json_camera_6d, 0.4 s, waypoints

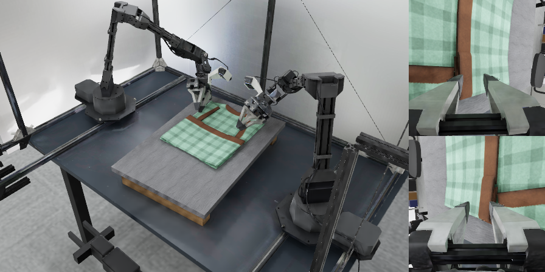R 126 -34 1413, -72 68 14, 40 25 88, 25. L -25 -104 1504, -5 97 -22, -36 -23 -90, 26. Camera 989, 0 -79 -62
{"right": {"position": [0.126, -0.034, 1.413], "rotation": [-0.560, -0.693, 0.454, 0.401, 0.253, 0.880], "gripper": 0.025}, "left": {"position": [-0.025, -0.104, 1.504], "rotation": [0.930, -0.032, -0.367, -0.364, -0.227, -0.903], "gripper": 0.026}}

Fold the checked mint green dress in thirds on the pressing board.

{"right": {"position": [0.153, -0.065, 1.432], "rotation": [-0.550, -0.725, 0.415, 0.578, 0.029, 0.816], "gripper": 0.026}, "left": {"position": [-0.003, -0.138, 1.523], "rotation": [0.912, -0.088, -0.401, -0.396, 0.066, -0.916], "gripper": 0.026}}
